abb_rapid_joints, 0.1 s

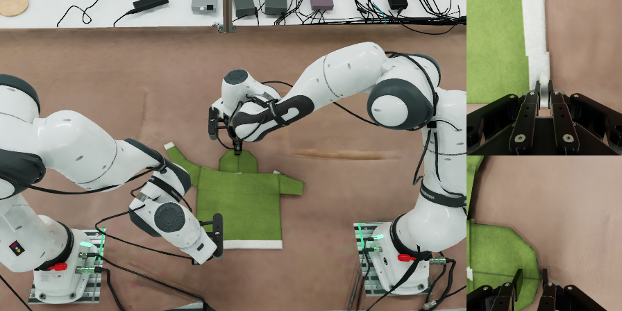R joints 30 39 24 -105 -15 135 -28, 354 -24 16, -14 0 -99, 99 -1 -14, 30. L joints -46 13 -34 -155 46 171 -35, -2 99 24, 0 -15 -99, -100 2 0, 12. Camera -233 20 1125, 45 -2 -89, -3 -100 1
T_ROB_R: MoveAbsJ [30.4,39.4,23.9,-105.5,-14.9,135.0,-28.1], vmax, fine, tool0;
T_ROB_R: g_MoveTo 29.6;
T_ROB_L: MoveAbsJ [-46.0,13.3,-34.0,-154.5,46.2,171.4,-34.7], vmax, fine, tool0;
T_ROB_L: g_MoveTo 11.7;

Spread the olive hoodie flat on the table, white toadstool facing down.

T_ROB_R: MoveAbsJ [30.4,39.4,23.8,-106.1,-14.9,135.6,-27.7], vmax, fine, tool0;
T_ROB_R: g_MoveTo 16.1;
T_ROB_L: g_MoveTo 0.1;
